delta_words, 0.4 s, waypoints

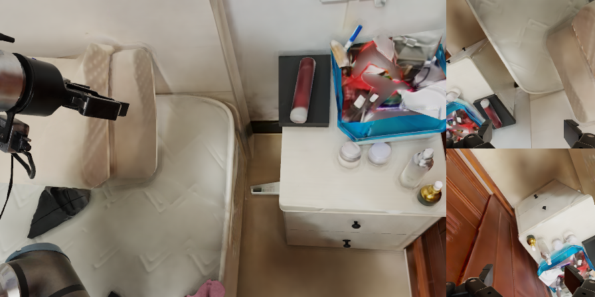R 237 466 41, 21 89 42, -77 -11 63, 88. L -285 446 351, 27 87 41, -86 2 51, 87. Camera 1356, -17 87 47, 98 19 0

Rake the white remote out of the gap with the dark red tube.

R right 0 tipaway 10 cw 44 tipleft 21
